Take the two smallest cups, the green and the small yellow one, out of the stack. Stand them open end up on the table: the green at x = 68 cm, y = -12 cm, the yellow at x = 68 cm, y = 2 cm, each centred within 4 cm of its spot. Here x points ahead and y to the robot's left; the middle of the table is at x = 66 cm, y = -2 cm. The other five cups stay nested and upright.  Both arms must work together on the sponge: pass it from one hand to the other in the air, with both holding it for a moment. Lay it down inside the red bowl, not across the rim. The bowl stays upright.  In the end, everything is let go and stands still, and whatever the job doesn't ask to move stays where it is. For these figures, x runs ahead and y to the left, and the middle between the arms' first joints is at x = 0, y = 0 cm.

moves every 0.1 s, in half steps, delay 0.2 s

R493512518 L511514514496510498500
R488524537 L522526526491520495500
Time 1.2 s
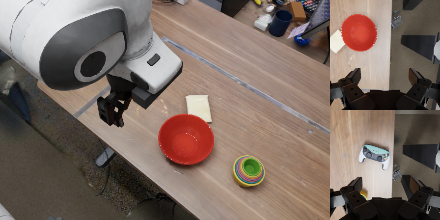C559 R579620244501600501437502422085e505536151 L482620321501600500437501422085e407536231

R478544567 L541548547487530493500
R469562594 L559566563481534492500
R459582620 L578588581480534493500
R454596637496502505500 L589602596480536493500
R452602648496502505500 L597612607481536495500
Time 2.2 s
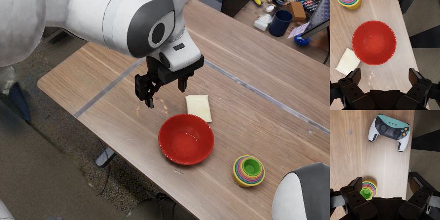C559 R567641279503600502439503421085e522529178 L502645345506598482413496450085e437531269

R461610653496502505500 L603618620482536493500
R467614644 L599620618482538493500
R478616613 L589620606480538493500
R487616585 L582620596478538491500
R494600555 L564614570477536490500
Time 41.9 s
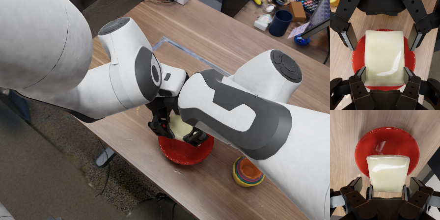C559 R516663333462592514463499407085e542543225 L507667336539590483463499407063e441530273

R502494493
R500494497
R499496498
hold
hold
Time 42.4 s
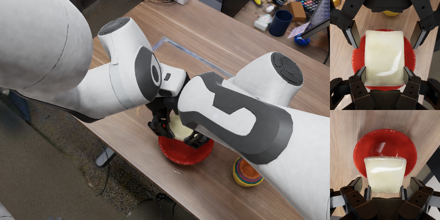C559 R516662332463592515463500407085e541542224 L507667336539590483463499407063e441530273

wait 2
R495512504
R494520505
R490524507
R490528510
R490530513
R488532514
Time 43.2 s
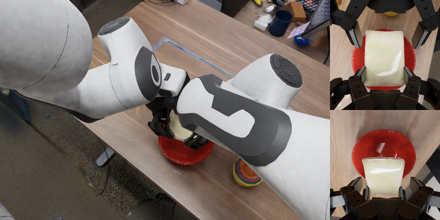C559 R516663331463592514463500407085e541543224 L507667336539590483463499407063e441530273

R489532516
R491530515
R494524515
R498518514
R498514514
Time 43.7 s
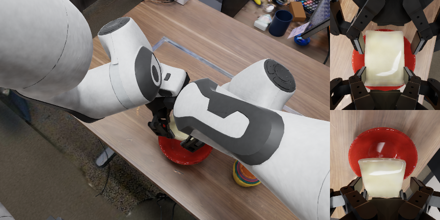C559 R514667331463592514463500407085e542544226 L507667336539590483463499407063e441530273

R498512514
R498512514
R498512514
R500512513
R501510512
R503506510
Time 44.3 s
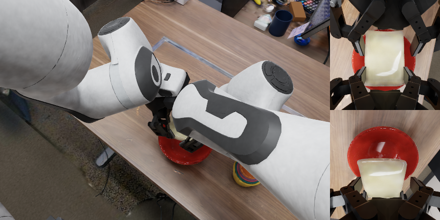C559 R514668332463592515463500407085e542545227 L507667336539590483463499407063e441530273

R503502508
R504498505
hold
hold
R499498496
